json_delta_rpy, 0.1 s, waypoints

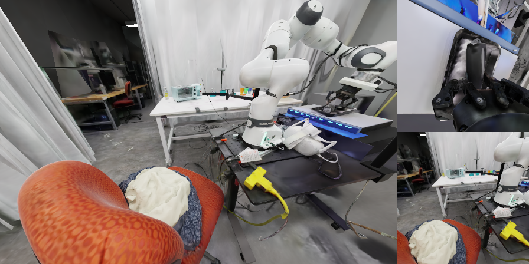R 594 83 122, -20 23 -95, -38 88 29, 45. Camera -407 -482 373, 14 87 -47, 98 -18 -5

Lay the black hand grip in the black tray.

{"arm": {"position": {"x": 4.7, "y": -3.6, "z": -8.4}, "rotation": {"roll": -0.4, "pitch": -0.1, "yaw": -0.2}, "grip": 0.06}}
